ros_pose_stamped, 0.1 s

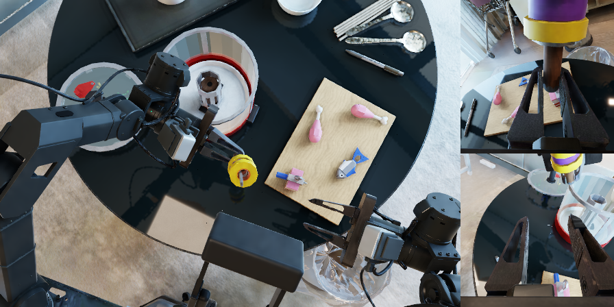R 300 -105 268, 2 99 -16, 98 1 19, 34. L 348 48 239, -13 -98 -12, -88 18 -43, 15. Camera 239 19 960, 15 6 -99, 34 -94 0
right_pose: {position: {x: 0.2997, y: -0.1047, z: 0.2681}, orientation: {x: -0.490, y: -0.581, z: -0.505, w: 0.408}}
right_gripper: {position: 0.0344}
left_pose: {position: {x: 0.3479, y: 0.0480, z: 0.2392}, orientation: {x: 0.353, y: -0.661, z: 0.536, w: 0.388}}
left_gripper: {position: 0.0148}

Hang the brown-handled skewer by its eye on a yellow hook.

right_pose: {position: {x: 0.3012, y: -0.1121, z: 0.3106}, orientation: {x: -0.422, y: -0.622, z: -0.531, w: 0.391}}
right_gripper: {position: 0.0348}
left_pose: {position: {x: 0.3503, y: 0.0048, z: 0.2754}, orientation: {x: 0.273, y: -0.678, z: 0.536, w: 0.422}}
left_gripper: {position: 0.0000}
